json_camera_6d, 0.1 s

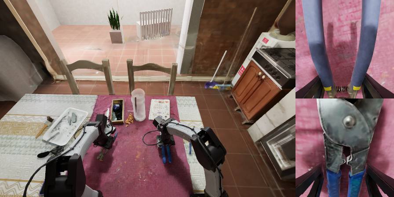R 115 314 856, 3 71 71, 99 -11 6, 64. L -255 290 796, 0 63 78, 95 23 -19, 54. Camera 855, -1 -68 -73
{"right": {"position": [0.115, 0.314, 0.856], "rotation": [-0.120, -0.700, 0.704, 0.992, -0.106, 0.063], "gripper": 0.064}, "left": {"position": [-0.255, 0.290, 0.796], "rotation": [0.299, -0.741, 0.601, 0.954, 0.231, -0.189], "gripper": 0.054}}

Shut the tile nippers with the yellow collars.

{"right": {"position": [0.113, 0.311, 0.856], "rotation": [-0.113, -0.702, 0.703, 0.993, -0.100, 0.059], "gripper": 0.064}, "left": {"position": [-0.217, 0.301, 0.788], "rotation": [0.427, -0.695, 0.578, 0.904, 0.321, -0.281], "gripper": 0.013}}
